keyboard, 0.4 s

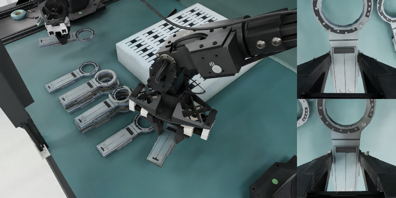R 36 434 267, 1 100 -1, 89 -2 -46, 32. L -247 433 589, -1 100 2, 26 2 -97, 32. Camera 510, -1 77 64, 100 1 0

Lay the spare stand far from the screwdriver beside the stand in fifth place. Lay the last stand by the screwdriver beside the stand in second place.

R> a24 f33 s14 e19 x32 L> a23 f35 s16 q18 x32
